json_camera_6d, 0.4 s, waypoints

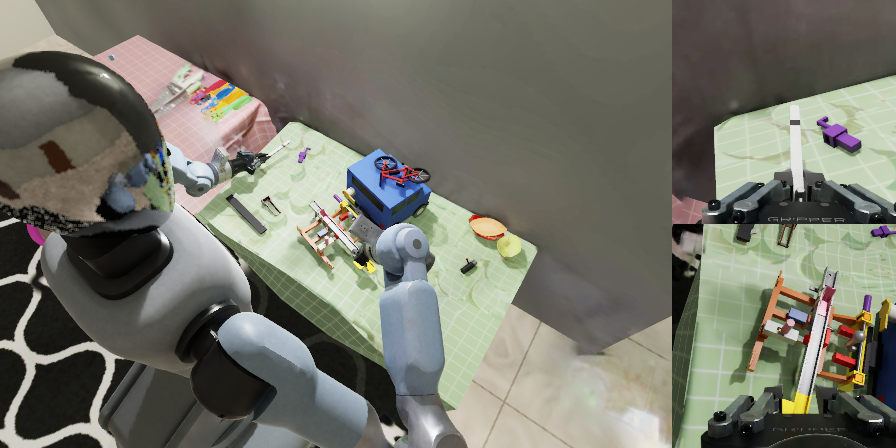R 54 59 1024, -23 4 97, 58 -80 17, 27. L -245 -245 1428, 62 -35 70, 66 71 -23, 10. Camera 1122, 0 -55 -84
{"right": {"position": [0.054, 0.059, 1.024], "rotation": [-0.782, -0.602, -0.159, 0.578, -0.797, 0.172], "gripper": 0.027}, "left": {"position": [-0.245, -0.245, 1.428], "rotation": [0.420, -0.608, -0.674, 0.665, 0.712, -0.228], "gripper": 0.010}}

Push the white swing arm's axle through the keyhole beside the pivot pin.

{"right": {"position": [0.008, 0.000, 1.140], "rotation": [-0.811, -0.557, -0.181, 0.511, -0.824, 0.244], "gripper": 0.028}, "left": {"position": [-0.223, -0.208, 1.367], "rotation": [0.490, -0.244, -0.837, 0.483, 0.875, 0.028], "gripper": 0.000}}
